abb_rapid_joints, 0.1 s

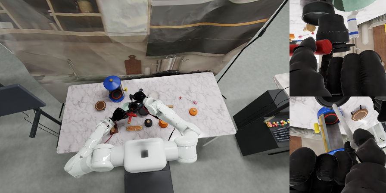R joints -61 -63 46 -116 -43 22 36, 437 71 293, -13 76 -64, -98 -17 0, 13, tips 9 -149 194, -4 -159 183, -12 -132 120, 20 -127 119, 24 -145 107. L joints 98 -38 -65 -103 64 -19 28, 386 116 154, 4 -76 -65, 86 -31 41, 20, tips -10 141 207, -5 165 191, -15 134 118, 3 130 109, 11 131 104. Camera -125 -11 1367, 48 -2 -88, -9 -100 -3
T_ROB_R: MoveAbsJ [-60.7,-63.1,46.4,-116.4,-42.8,21.6,36.1], vmax, fine, tool0;
T_ROB_R: g_MoveTo 13.0;
T_ROB_R: Set_thumb [9.2,-149.0,194.3];
T_ROB_R: Set_index [-4.2,-158.7,183.5];
T_ROB_R: Set_middle [-11.7,-132.1,120.1];
T_ROB_R: Set_ring [20.0,-127.0,119.2];
T_ROB_R: Set_little [24.1,-144.7,107.2];
T_ROB_L: MoveAbsJ [98.5,-37.9,-64.9,-102.7,63.6,-18.5,27.6], vmax, fine, tool0;
T_ROB_L: g_MoveTo 20.4;
T_ROB_L: Set_thumb [-9.9,141.1,207.4];
T_ROB_L: Set_index [-4.6,164.6,191.4];
T_ROB_L: Set_middle [-14.8,134.1,117.7];
T_ROB_L: Set_ring [3.3,130.1,109.5];
T_ROB_L: Set_little [11.0,131.3,104.2];

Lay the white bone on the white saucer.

T_ROB_R: MoveAbsJ [-60.1,-61.8,47.2,-116.9,-42.2,21.1,37.3], vmax, fine, tool0;
T_ROB_R: g_MoveTo 0.0;
T_ROB_R: Set_thumb [9.1,-148.9,194.4];
T_ROB_R: Set_index [-4.2,-158.8,183.5];
T_ROB_L: g_MoveTo 0.0;
T_ROB_L: Set_thumb [-10.2,141.3,207.4];
T_ROB_L: Set_index [-4.9,165.2,191.8];
